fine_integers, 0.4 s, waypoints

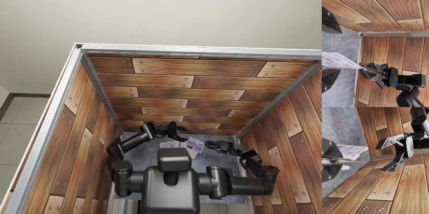R 336 -303 338, 29 88 -37, 93 -35 -11, 9. L 390 -153 367, 1 -91 -41, -100 -3 5, 69. Camera -107 47 1630, 51 1 -86, 3 -100 1
33587,-30316,33817,-18019,-11464,-11177,896,39001,-15296,36724,15532,-14639,9499,6912

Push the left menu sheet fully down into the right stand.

34032,-30639,41220,-17911,-12207,-11842,0,39113,-15989,42374,15417,-17338,7721,8026
